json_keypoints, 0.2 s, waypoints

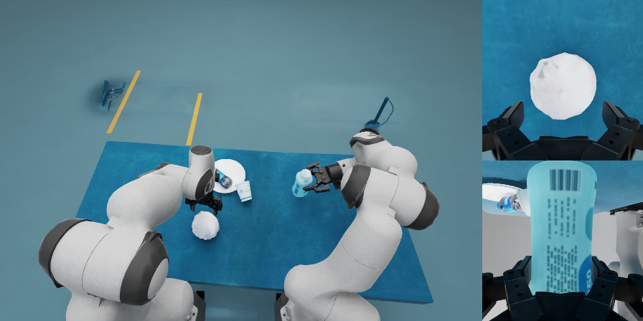R 473 -273 174, -20 96 -20, -98 -21 -3, 59. L 346 146 146, -24 7 -97, -19 -98 -2, 85. Camera -84 -15 1134, 57 1 -82, 1 -100 -1
{"right": {"points": [496.7, -388.4, 198.4, 511.8, -265.0, 175.6, 434.3, -281.5, 172.9]}, "left": {"points": [374.1, 137.7, 262.0, 335.9, 94.2, 144.5, 355.9, 196.9, 146.6]}}

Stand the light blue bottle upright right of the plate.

{"right": {"points": [497.8, -402.5, 156.4, 504.4, -280.7, 134.4, 443.7, -293.4, 133.2]}, "left": {"points": [373.4, 137.7, 261.8, 335.5, 94.1, 144.2, 355.6, 197.1, 146.4]}}
